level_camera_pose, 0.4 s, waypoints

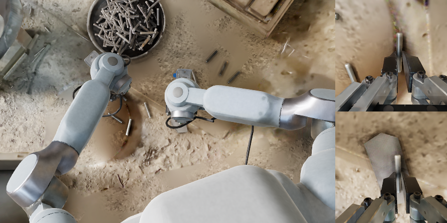R 41 1414 241, 0 100 0, 100 0 -8, 8. L -151 1427 312, 0 100 0, 69 0 72, 9. Camera 1438, 0 98 18, 100 0 0
R510854310500600500600500492008 L462857328500600500569500572009

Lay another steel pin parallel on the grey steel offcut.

R511854310500600500600500492022 L462857328500600500570500572000
